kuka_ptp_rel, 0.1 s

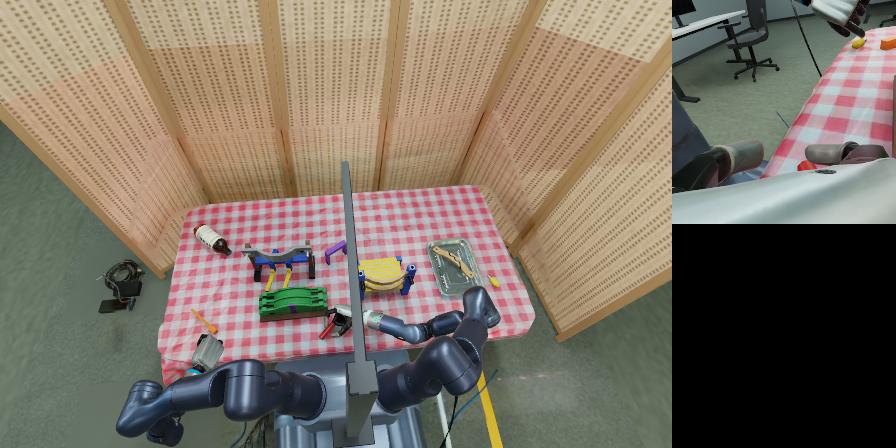R joints 38 -97 12 -99 114 -31 181, 232 45 75, -49 83 -27, 87 45 -20, 32, tips -11 91 120, -27 118 148, -30 76 98, -43 78 82, -58 81 72. L joints -1 -78 12 -64 -78 -80 -128, 208 478 40, 30 40 -87, 79 -61 0, 40, tips -2 88 122, 15 120 149, 17 78 90, 32 83 76, 51 85 69. Camera -151 23 1282, 56 -2 -83, -7 -100 -2

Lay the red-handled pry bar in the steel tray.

R: PTP_REL {A1 2.12, A2 -0.05, A3 -0.30, A4 0.82, A5 0.46, A6 -0.31, A7 -2.74}
R: GRIP(38.1)
L: PTP_REL {A1 0.00, A2 0.04, A3 -0.02, A4 -0.08, A5 -0.02, A6 0.03, A7 0.03}
L: GRIP(38.6)
